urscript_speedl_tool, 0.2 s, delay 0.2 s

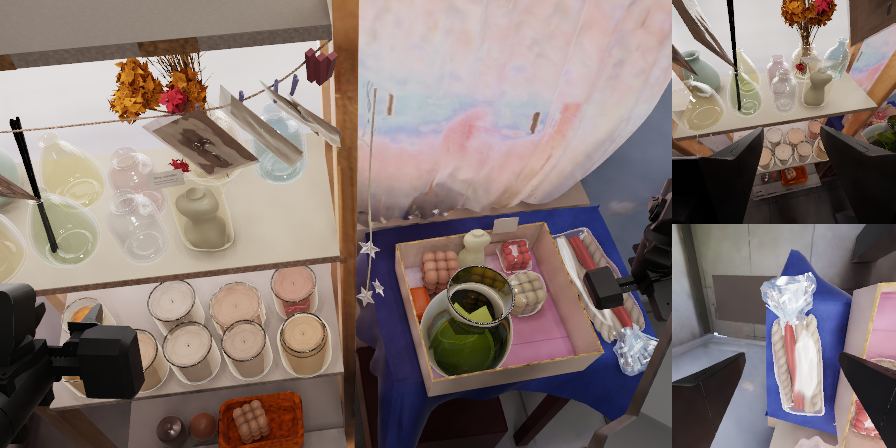R 488 869 454, 23 97 3, -96 23 -15, 86. L -264 500 246, 3 51 86, 100 0 -4, 52. Camera 649, -1 82 57, 100 2 0

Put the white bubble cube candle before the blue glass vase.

speedl(in_tool([-0.050, 0.052, 0.006, -0.12, -0.08, -0.69]), a=5) # right
rq_move(0) # right
speedl(in_tool([0.000, 0.000, 0.000, 0.00, 0.00, 0.00]), a=5) # left
rq_move(101) # left
